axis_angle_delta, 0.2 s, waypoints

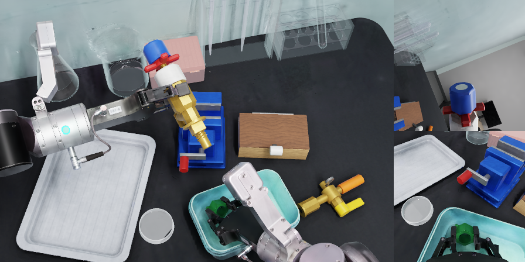R 432 -33 45, 71 42 -57, 52 -85 2, 27. L 544 21 240, 24 -97 -5, -35 -13 93, 35. Camera 98 59 852, 52 -8 -85, -15 -99 0

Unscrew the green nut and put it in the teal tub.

right position: 0.0 0.0 -0.6; rotation: -0.24 0.97 0.05 0.2; gripper: 1.3
left position: 0.0 0.0 0.0; gripper: 2.1
